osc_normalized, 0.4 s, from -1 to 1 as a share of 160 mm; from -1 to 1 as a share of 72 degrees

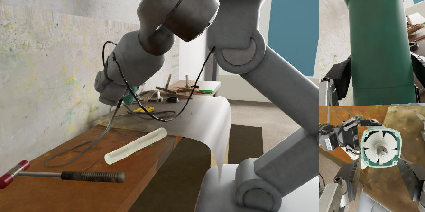R 343 -83 329, 13 57 -81, 28 -80 -53, 48. L 362 -1 194, 22 -97 -7, -94 -19 -29, 65. Camera -55 929 325, 31 -92 -25, -95 -32 0

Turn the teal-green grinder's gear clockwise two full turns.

[0.029, -0.257, 0.194, -0.003, -0.003, -0.058, 0.04, -0.094, -0.210, -0.022, 0.051, 0.012, -0.015, 0.52]
